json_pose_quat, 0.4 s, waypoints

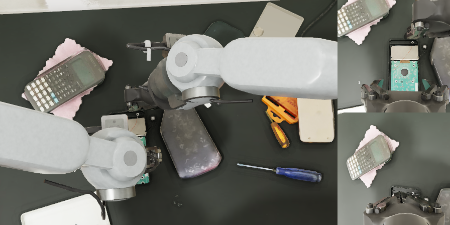R 448 68 47, 7 45 -89, 9 -89 -44, 0. L 347 70 42, 25 1 -97, 5 -100 0, 89. Camera 115 -1 1092, 29 -2 -96, -5 -100 0
{"right": {"position": [0.448, 0.068, 0.047], "rotation": [0.227, -0.972, -0.034, -0.045], "gripper": 0.000}, "left": {"position": [0.347, 0.070, 0.042], "rotation": [0.003, -0.991, -0.025, -0.129], "gripper": 0.089}}

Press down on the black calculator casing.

{"right": {"position": [0.448, 0.067, 0.039], "rotation": [0.227, -0.972, -0.035, -0.045]}, "left": {"position": [0.349, 0.070, 0.036], "rotation": [0.004, -0.991, -0.026, -0.128]}}
